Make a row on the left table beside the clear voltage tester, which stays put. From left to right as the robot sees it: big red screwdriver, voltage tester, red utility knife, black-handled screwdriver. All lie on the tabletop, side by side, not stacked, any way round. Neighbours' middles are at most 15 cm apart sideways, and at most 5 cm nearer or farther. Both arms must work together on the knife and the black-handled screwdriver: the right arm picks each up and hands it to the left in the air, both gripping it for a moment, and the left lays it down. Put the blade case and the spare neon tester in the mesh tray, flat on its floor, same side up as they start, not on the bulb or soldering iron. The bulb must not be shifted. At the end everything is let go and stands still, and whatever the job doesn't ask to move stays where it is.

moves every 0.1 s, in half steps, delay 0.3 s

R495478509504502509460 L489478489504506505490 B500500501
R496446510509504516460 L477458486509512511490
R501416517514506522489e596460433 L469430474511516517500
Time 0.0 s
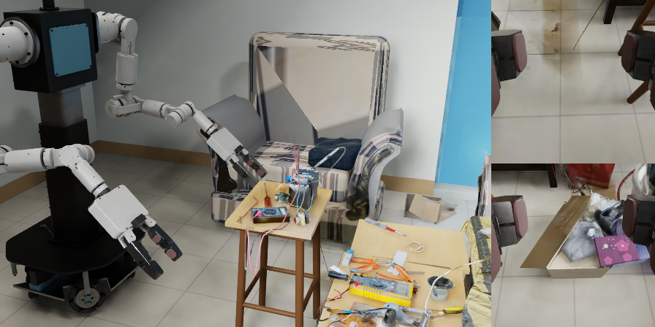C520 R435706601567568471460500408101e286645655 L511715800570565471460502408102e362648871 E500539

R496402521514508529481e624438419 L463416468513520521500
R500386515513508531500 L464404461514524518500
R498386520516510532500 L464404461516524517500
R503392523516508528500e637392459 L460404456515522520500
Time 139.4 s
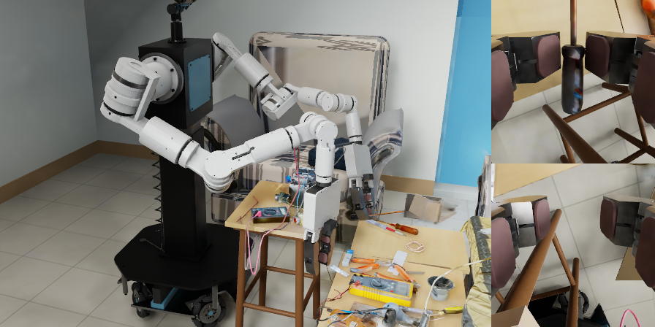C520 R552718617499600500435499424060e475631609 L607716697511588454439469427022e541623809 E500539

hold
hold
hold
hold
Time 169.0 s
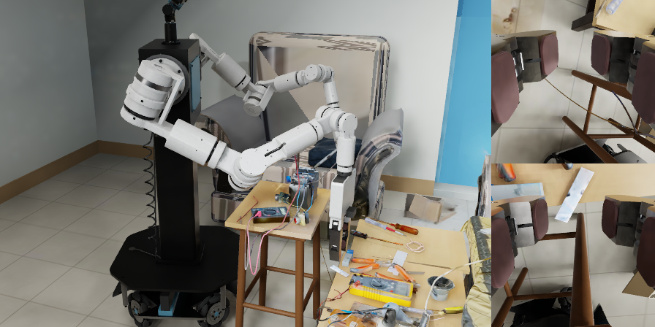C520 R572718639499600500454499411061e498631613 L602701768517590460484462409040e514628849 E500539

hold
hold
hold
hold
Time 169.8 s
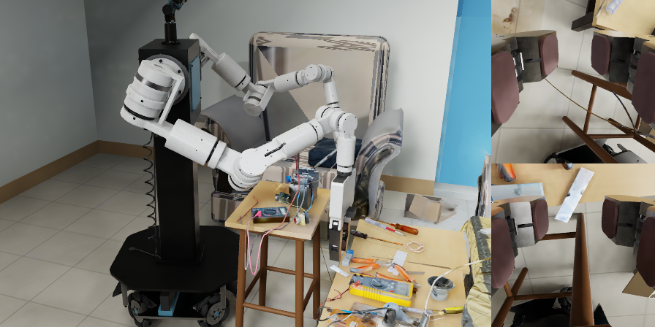C520 R572718639499600500454499411060e498631613 L602701768517590460484462409040e514628849 E500539

hold
hold
hold
hold
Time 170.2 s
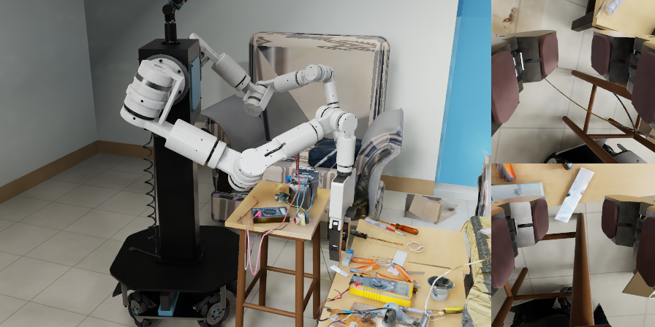C520 R572718639499600500454499411059e498631613 L602701768517590460484462409040e514628849 E500539

hold
hold
hold
R494510506
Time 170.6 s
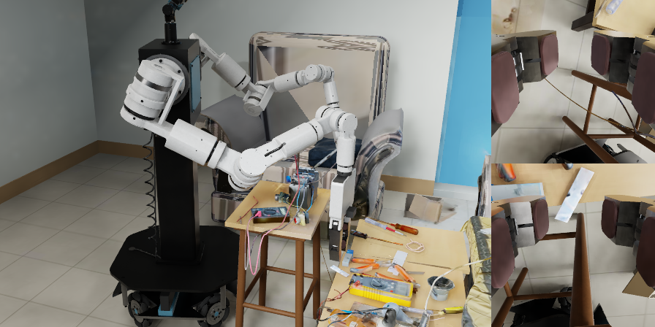C520 R572718639499600500454499411059e498631613 L602701768517590460484462409040e514628849 E500539

R489518513
R489518513
R488514509
R490514509
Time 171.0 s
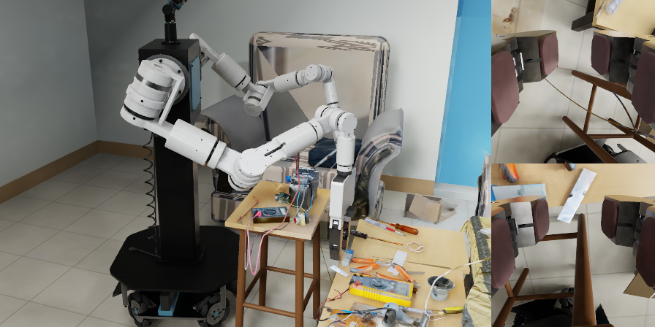C520 R571719640500600500454500411059e497632613 L602701768517590460484462409040e514628849 E500539

R491516511
R490516509
R492512508502498502500
R492512506e493514516
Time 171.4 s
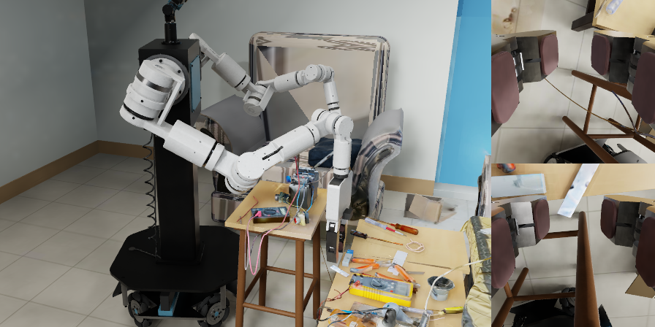C520 R569722641500600500453500412059e496634614 L602701768517590460484462409040e514628849 E500539

R492510506e493516516
R492512508
R498512504
R498510502
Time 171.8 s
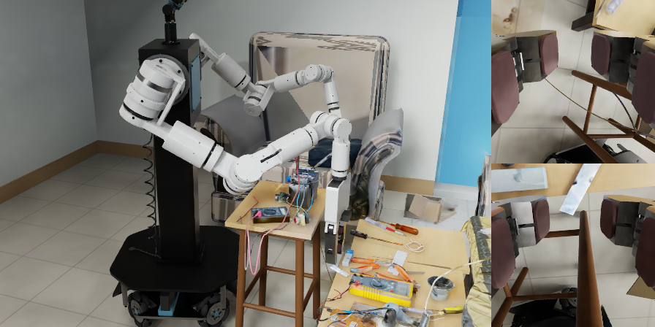C520 R568724643500600500454500411059e495636615 L602701768517590460484462409040e514628849 E500539

R498508502
R498510502
R498508500
R498508500
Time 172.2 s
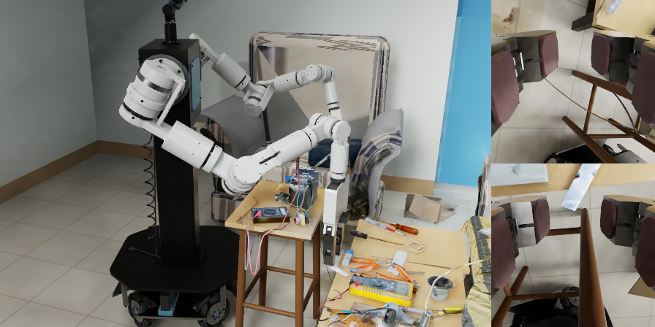C520 R568725643500600501454500411060e494637616 L602701768517590460484462409040e514628849 E500539

R498506502
R498506500
R500506500
R500506500e497508512
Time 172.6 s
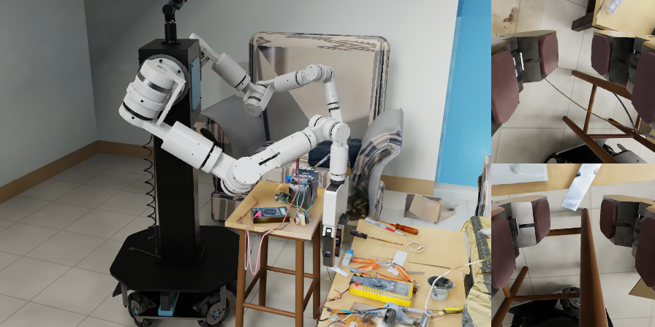C520 R567727644499600501454500411060e493638616 L602701768517590460484462409040e514628849 E500539

R500506500e497508512
R498508504
R500506500
R500506500
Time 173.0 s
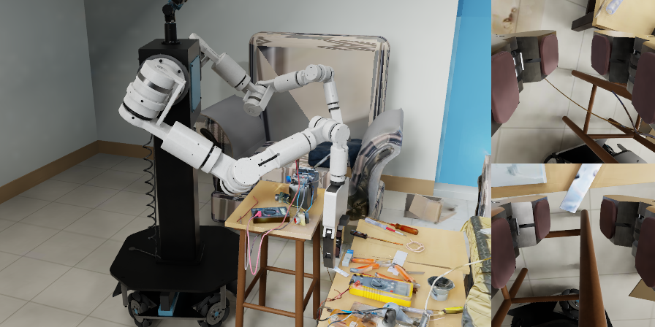C520 R568728644500600500454500411061e493639617 L602701768517590460484462409040e514628849 E500539

R500506500
R500506500
R498506500
R498504500
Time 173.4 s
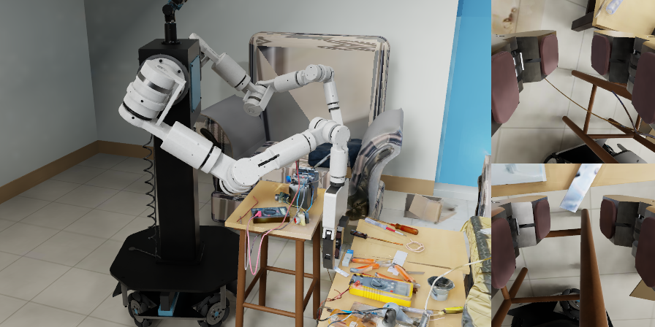C520 R567729644500600501454500411062e493639618 L602701768517590460484462409040e514628849 E500539

hold
hold
hold
hold
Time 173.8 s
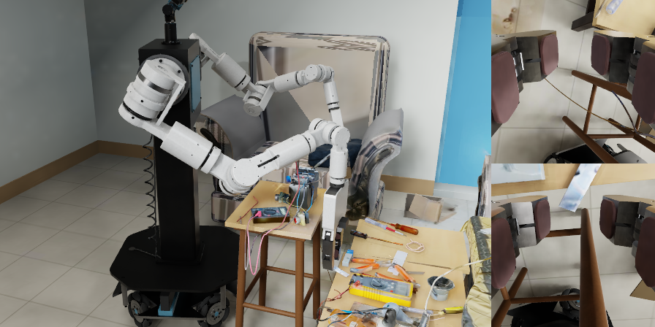C520 R567730644499600501454500411062e492640618 L602701768517590460484462409040e514628849 E500539

hold
hold
hold
hold
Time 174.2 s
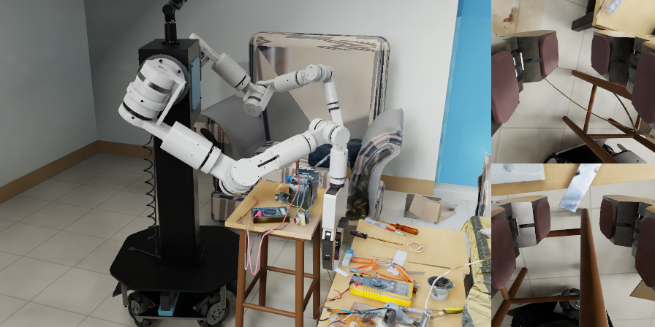C520 R567730644499600501454500411063e492640618 L602701768517590460484462409040e514628849 E500539

hold
hold
hold
hold
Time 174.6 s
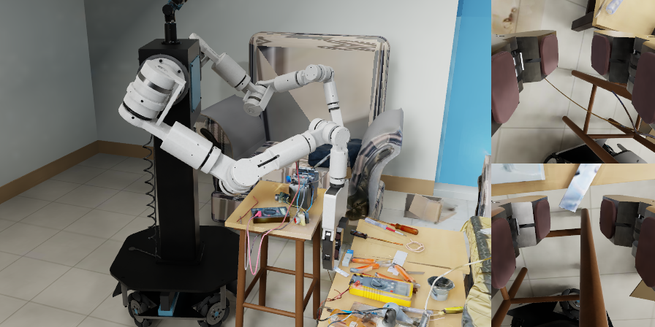C520 R567730644499600501454500411063e492640618 L602701768517590460484462409040e514628849 E500539

hold
hold
hold
hold
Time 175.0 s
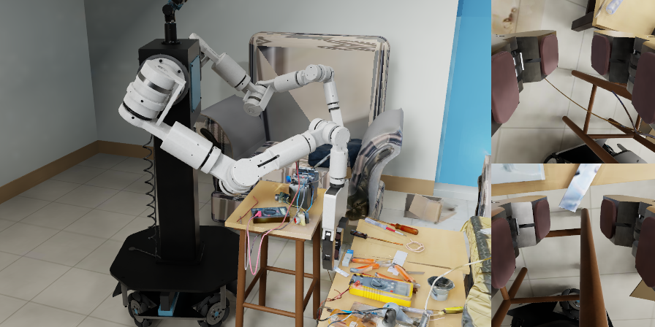C520 R567730644499600501454500411064e492640618 L602701768517590460484462409040e514628849 E500539

hold
hold
hold
hold
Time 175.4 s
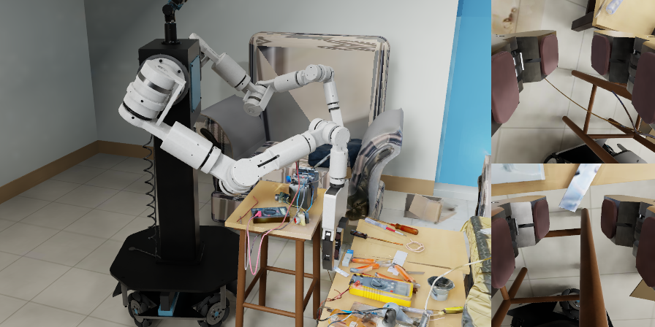C520 R567730644499600501454500411063e492640618 L602701768517590460484462409040e514628849 E500539

hold
hold
hold
hold
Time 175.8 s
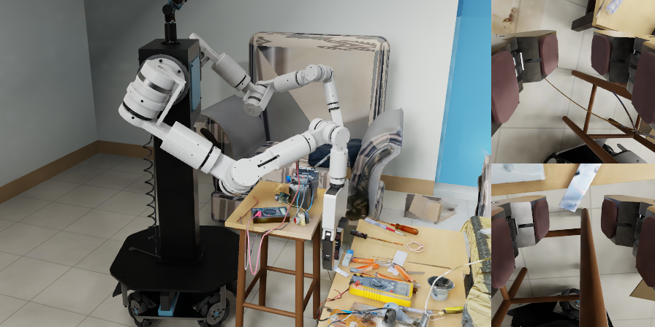C520 R567730644499600501454500411064e492640618 L602701768517590460484462409040e514628849 E500539

hold
hold
hold
hold
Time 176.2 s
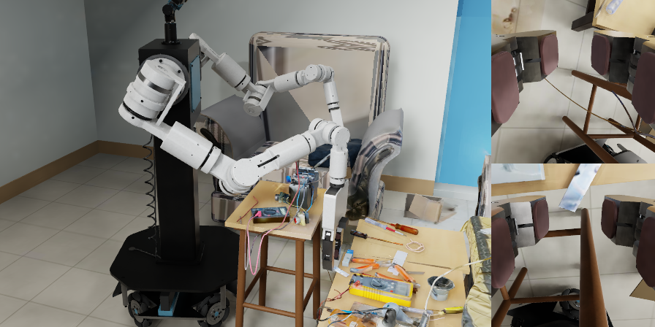C520 R567730644499600501454500411063e492640618 L602701768517590460484462409040e514628849 E500539

hold
hold
hold
hold
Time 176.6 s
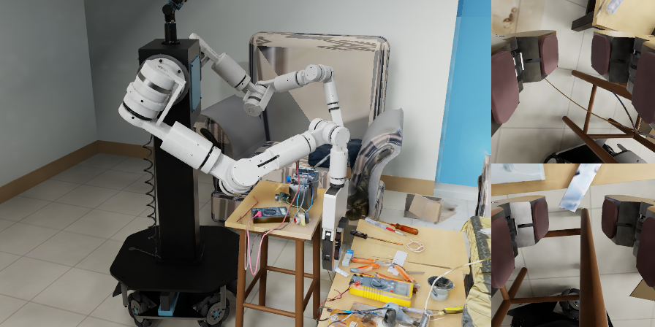C520 R567730644499600501454500411063e492640618 L602701768517590460484462409040e514628849 E500539

hold
hold
hold
hold
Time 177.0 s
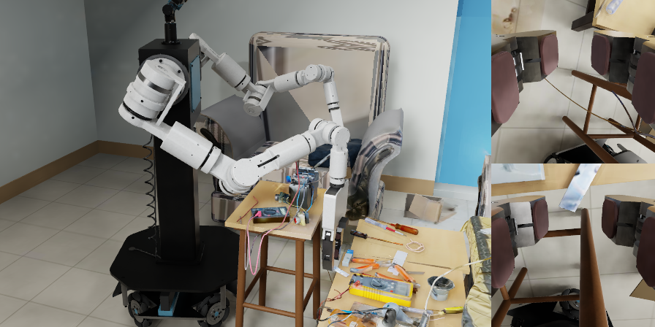C520 R567730644499600501454500411063e492640618 L602701768517590460484462409040e514628849 E500539

hold
hold
hold
hold
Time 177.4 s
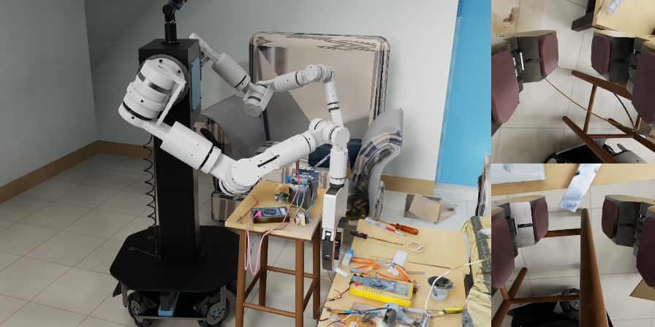C520 R567730644499600501454500411063e492640618 L602701768517590460484462409040e514628849 E500539

hold
hold
hold
hold
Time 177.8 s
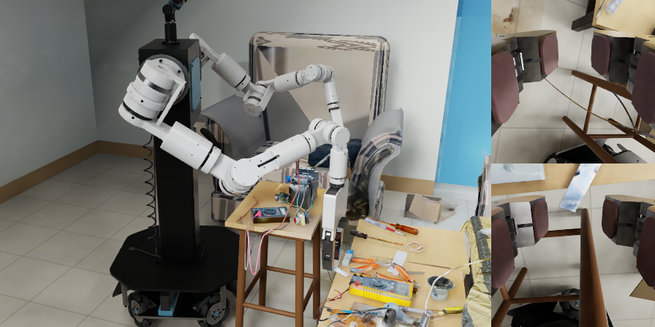C520 R567730644499600501454500411063e492640618 L602701768517590460484462409040e514628849 E500539

hold
hold
hold
hold
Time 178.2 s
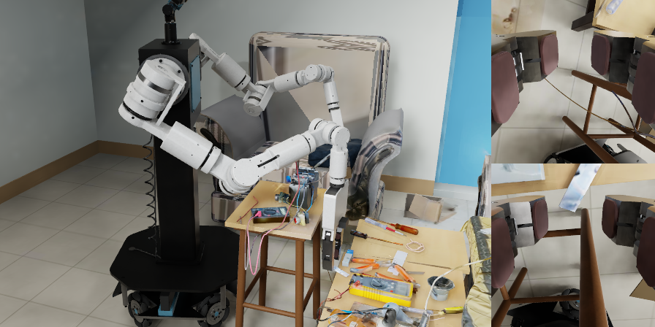C520 R567730644499600501454500411063e492640618 L602701768517590460484462409040e514628849 E500539

hold
hold
hold
hold
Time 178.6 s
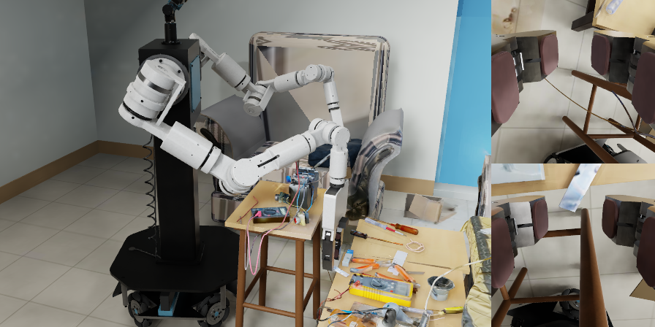C520 R567730644499600501454500411063e492640618 L602701768517590460484462409040e514628849 E500539

R500502500
R500504500
R498506500
R498506502
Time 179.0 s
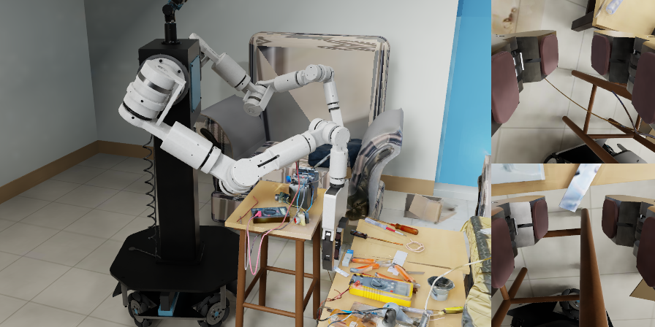C520 R567730644499600501454500411062e492640618 L602701768517590460484462409040e514628849 E500539

R498506502498502500500
R498506500
R498506500
R498506500
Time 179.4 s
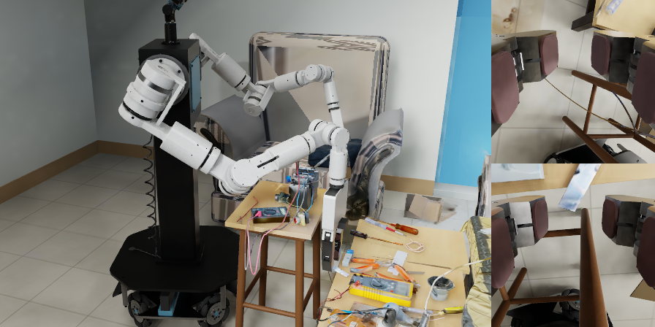C520 R567730644500600500454500411062e492640618 L602701768517590460484462409040e514628849 E500539

R500506502
R500506500
R498506500
R498506500
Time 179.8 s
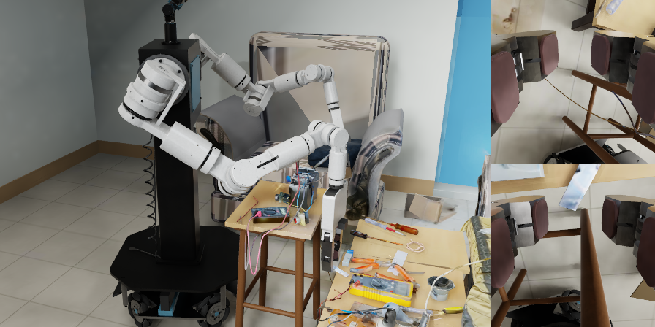C520 R567731644500600500454500411061e492640618 L602701768517590460484462409040e514628849 E500539

R500506500
R500504500
R500506500
R500506500
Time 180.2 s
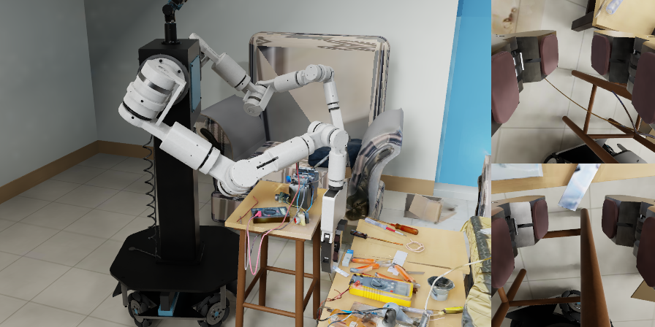C520 R567732644500600500454500411061e492641618 L602701768517590460484462409040e514628849 E500539

R500506500
R500506500e494510508
R500508500e494510508
R498508504
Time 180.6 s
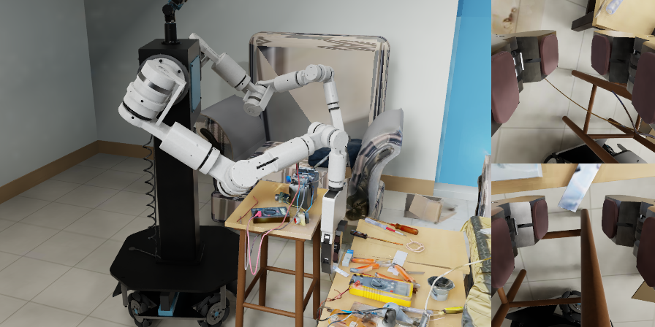C520 R567733644500600500454500411060e491641619 L602701768517590460484462409040e514628849 E500539

R498506500
R500504500
R500506500
R500506500
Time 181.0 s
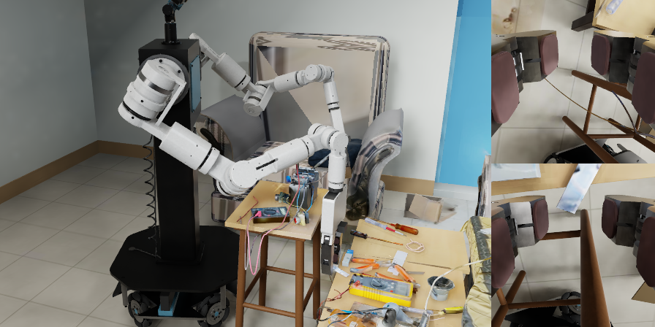C520 R566734644499600500454499411060e491642620 L602701768517590460484462409040e514628849 E500539

R500506500
R500506500
R498508500
R500506500
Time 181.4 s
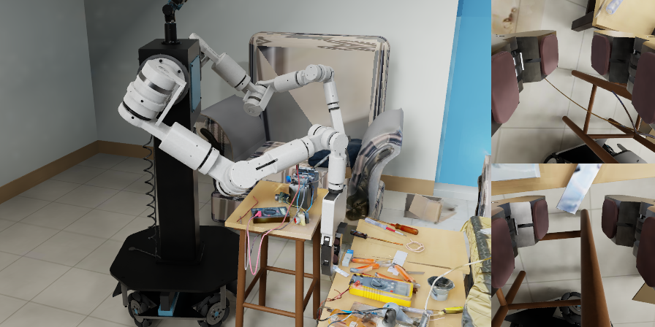C520 R567735644500600500453500411059e491642620 L602701768517590460484462409040e514628849 E500539

R500504500
R500506500
R500508500
R500506500
